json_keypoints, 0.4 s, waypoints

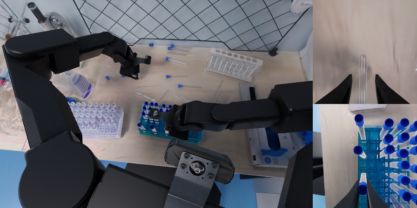R 345 83 116, -5 44 -90, 99 16 2, 11. L 572 307 23, 7 -27 -96, -97 -25 0, 35. Base. Camera 160 35 722, 39 17 -91, 33 -94 -4
{"right": {"points": [351.4, 30.0, 224.1, 329.8, 80.1, 116.1, 360.3, 85.2, 116.7]}, "left": {"points": [563.7, 339.1, 138.5, 545.3, 299.8, 23.3, 598.3, 313.5, 23.2]}, "base": [0.0, 0.0, 0.000]}

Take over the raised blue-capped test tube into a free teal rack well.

{"right": {"points": [351.6, 30.1, 213.5, 335.1, 81.0, 105.6, 354.9, 84.3, 106.1]}, "left": {"points": [564.6, 336.9, 130.5, 545.5, 297.4, 15.4, 599.7, 311.4, 15.2]}}
